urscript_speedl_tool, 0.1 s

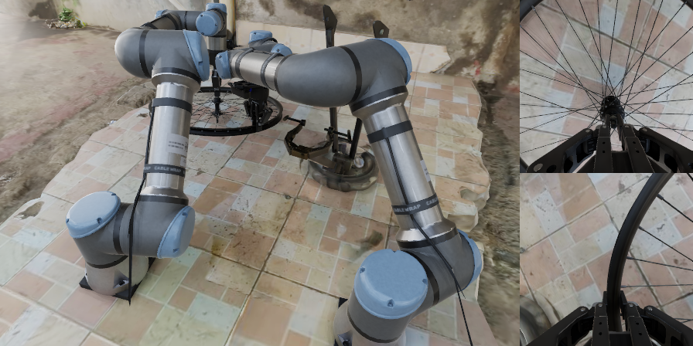R -12 673 1055, -5 98 -18, -64 11 76, 22. L -171 643 1265, -5 98 -19, -2 -19 -98, 14. Camera 768, 0 64 77, 100 0 0

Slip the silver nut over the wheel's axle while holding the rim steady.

speedl(in_tool([0.000, 0.000, 0.000, 0.00, 0.00, 0.00]), a=5) # right
rq_move(255) # right
speedl(in_tool([0.000, 0.000, 0.000, 0.00, 0.00, 0.00]), a=5) # left
rq_move(255) # left
